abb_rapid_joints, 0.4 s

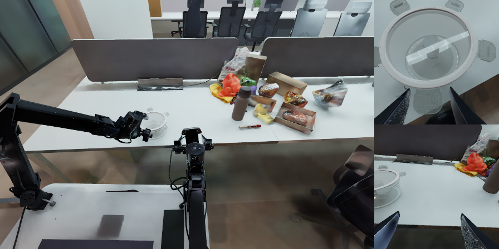R joints -1 2 1 -8 -2 -1, 245 -295 126, 98 5 -19, 5 -100 3, 88. L joints -58 108 69 -12 -27 -27, 318 -48 75, 66 -23 -71, -33 -94 -1, 56. Camera -218 -275 652, 72 0 -69, 1 -100 0
T_ROB_R: MoveAbsJ [-1.2,2.0,0.7,-7.6,-2.5,-1.4], vmax, fine, tool0;
T_ROB_R: g_MoveTo 87.8;
T_ROB_L: MoveAbsJ [-57.7,108.0,68.9,-12.0,-26.7,-27.4], vmax, fine, tool0;
T_ROB_L: g_MoveTo 56.4;

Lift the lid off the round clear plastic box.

T_ROB_L: MoveAbsJ [-57.5,108.1,68.9,-11.0,-26.5,-26.8], vmax, fine, tool0;
T_ROB_L: g_MoveTo 52.4;
